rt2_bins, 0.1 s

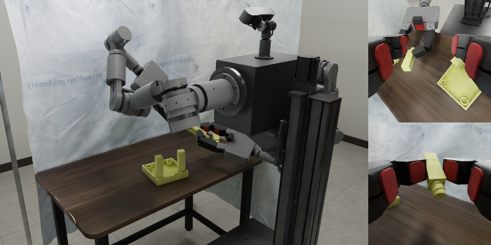R 390 -30 163, 88 43 20, 38 -89 23, 3. L 336 89 278, -35 -58 -74, -43 80 -42, 106. Camera -774 1028 784, 72 -60 -34, -64 -77 0

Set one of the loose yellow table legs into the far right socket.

0 115 136 134 126 116 134 255 128 128 128 128 128 126 1
